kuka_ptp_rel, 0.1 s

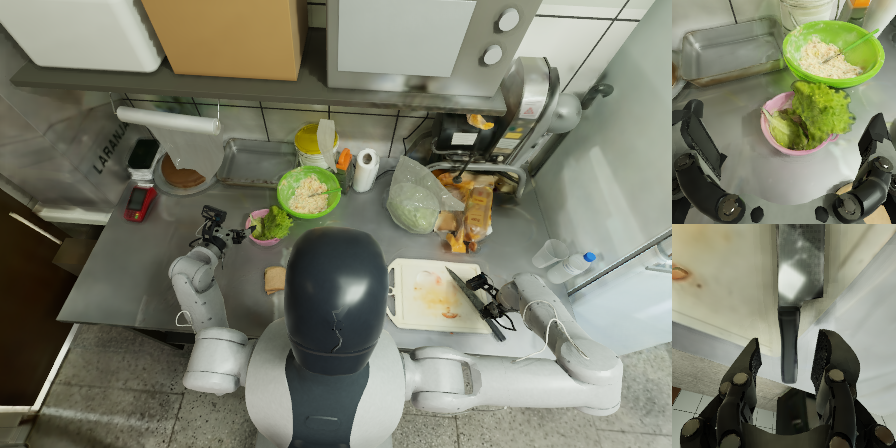R joints 97 -22 -126 -99 -5 -26 46, 261 -550 49, 0 0 -100, 52 -85 0, 48. L joints 83 -83 -123 -127 50 -33 -62, 457 344 255, 93 -27 -26, -28 -96 -2, 121. Camera -81 -15 1167, 51 3 -86, 7 -100 1

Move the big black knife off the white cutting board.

R: PTP_REL {A1 -0.28, A2 0.19, A3 -0.02, A4 0.25, A5 -0.21, A6 0.02, A7 -0.20}
R: GRIP(48.2)
